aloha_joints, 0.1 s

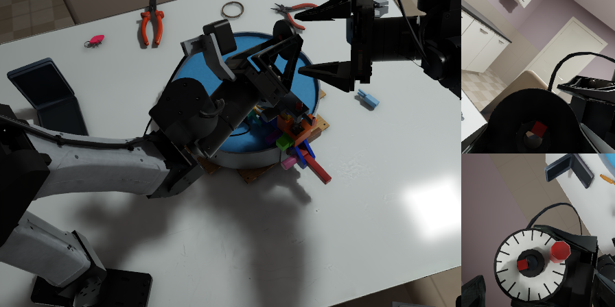R joints 19 92 67 -2 -65 93, 332 -22 283, 6 98 -19, -47 -15 -87, 76. L joints -45 88 34 65 -10 -42, 331 13 278, 81 -56 19, -52 -52 68, 57. Camera -88 -1 737, 46 12 -88, 13 -99 -7
[-0.782, 1.536, 0.585, 1.141, -0.169, -0.731, 0.58, 0.337, 1.602, 1.172, -0.040, -1.137, 1.619, 0.78]

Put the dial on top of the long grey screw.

[-0.782, 1.536, 0.585, 1.141, -0.169, -0.731, 0.46, 0.363, 1.622, 1.194, -0.005, -1.105, 1.665, 0.79]
